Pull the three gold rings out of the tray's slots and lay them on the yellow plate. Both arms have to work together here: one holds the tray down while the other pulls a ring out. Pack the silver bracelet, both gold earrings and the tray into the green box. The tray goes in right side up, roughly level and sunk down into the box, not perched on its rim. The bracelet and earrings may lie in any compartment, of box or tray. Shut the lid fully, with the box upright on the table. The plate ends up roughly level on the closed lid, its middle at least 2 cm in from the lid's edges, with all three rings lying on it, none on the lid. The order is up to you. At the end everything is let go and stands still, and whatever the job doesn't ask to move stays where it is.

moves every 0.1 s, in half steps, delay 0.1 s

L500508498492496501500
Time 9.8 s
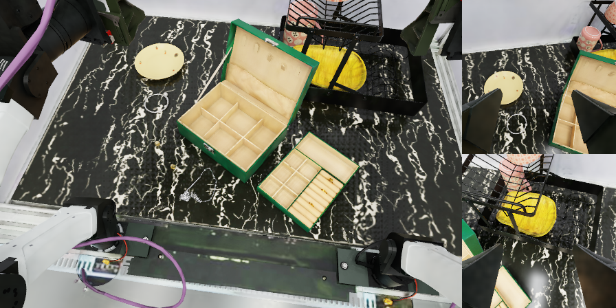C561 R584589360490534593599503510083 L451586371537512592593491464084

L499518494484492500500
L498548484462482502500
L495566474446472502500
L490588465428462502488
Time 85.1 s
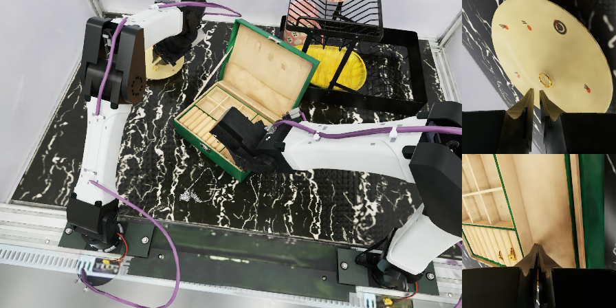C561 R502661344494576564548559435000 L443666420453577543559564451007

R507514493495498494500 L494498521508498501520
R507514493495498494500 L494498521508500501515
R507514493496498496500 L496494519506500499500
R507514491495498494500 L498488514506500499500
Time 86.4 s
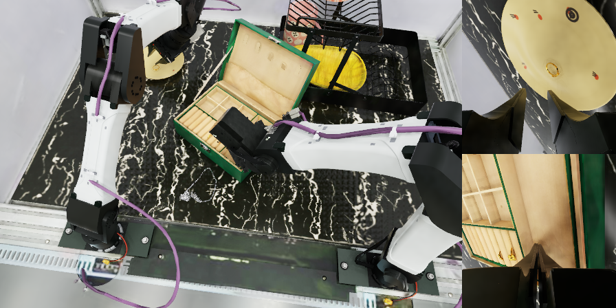C561 R502661344494576565548559435000 L444656416455579541563561453026

R507514493495498494500 L585372327500494426500
R507514491495498494500 L600414320490498427494
R507514491495498494500 L612454314476502430494
R507514491495498494500 L624482315465506442493
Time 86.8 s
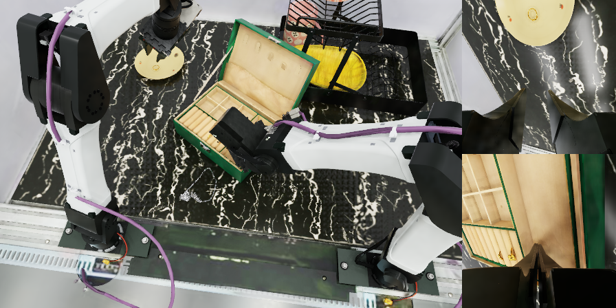C561 R502661344494576565548559435000 L455637392480588543580540455021

R507514491495498494500 L630494314458510450500
R507514491495498494500 L634502318452514463500
R507514491495498494500 L635508320447516472500
R507514491495498494500 L617524342448516484500
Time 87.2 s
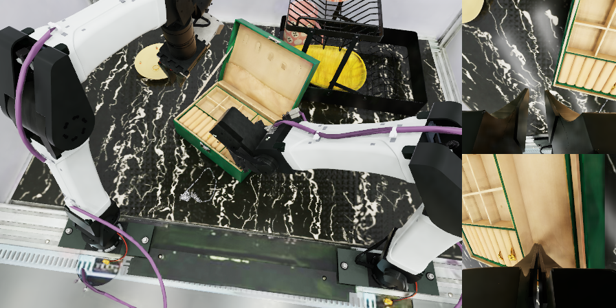C561 R502661344494576565548559435000 L474638369498596527580518443019

R507514493495498494500 L601536364449514492500
R507514491495498494500 L568554406459508497500
R507514491495498494500 L543566437470502499500
R507514491495498494500 L520552464481498496500
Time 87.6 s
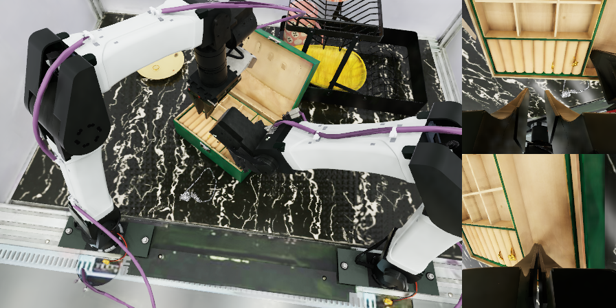C561 R502661344494576565548559435000 L486644355500599511575507434019

R507514491495498494500 L511542473487496495500
R507514491495498494500 L514524480491498493500
R507514491495498494500 L516514484493498493500
R507514491495498494500 L514506482493500493500
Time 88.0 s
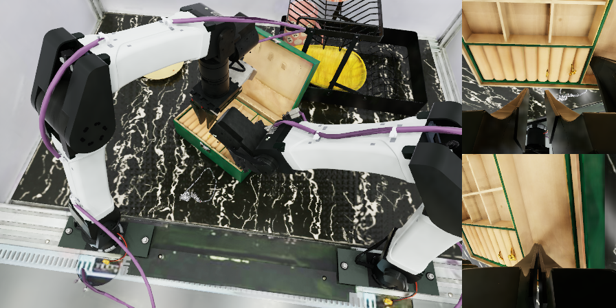C561 R502661344494576565548559435000 L486650354499600508576506435019

R507514491495498494500 L512504481491500493500
R507514491495498494500 L510504479491500495500
R507514491495498494500 L510502479491500495500
R507514491495498494500 L507502477491500495500
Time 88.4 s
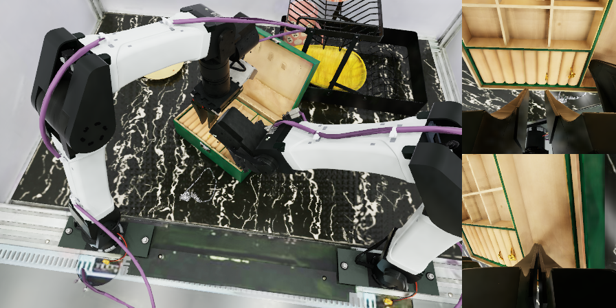C561 R502661344494576565548559435000 L487650354500600508576506436019

R507514491495498494500 L508502479489500495500
R507514491495498494500 L508502479489500495500
R507514491495498494500 L507502477489500495500
R507514491495498494500 L509502477491500495500
R507514491495498494500 L507502477491500495500
R507514491495498494500 L507502477491500495500
R507514491495498494500 L508502479491500495500
R507514493495498494500 L508500479491500495500
R507514491495498494500 L508500479491500495500
R507514491495498494500 L508500479491500495500
R507514491495498494500 L510500479491500495500
R507514491495498494500 L509500477491500495500
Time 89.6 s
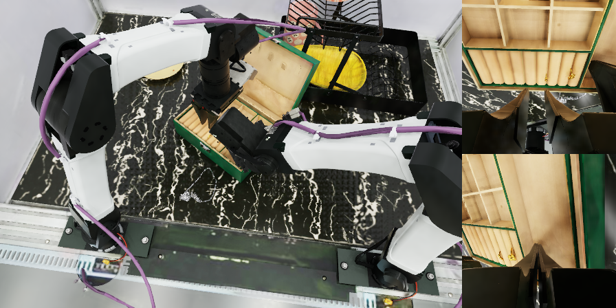C561 R502661344494576565548559435000 L487650354500600508576505436019

R507514491495498494500 L506500479492500497500
R507514491495498494500 L504500481492500497500
R507514491495498494500 L504498483494500497500
R507514491495498494500 L502498484494500497500
R507514491495498494500 L502498484494500497500
R507514491495498494500 L502500484494500499500
R507514491495498494500 L506508479494502497500
R507514491495498494500 L507518475494504497500
R507514491495498494500 L505524475494502497500
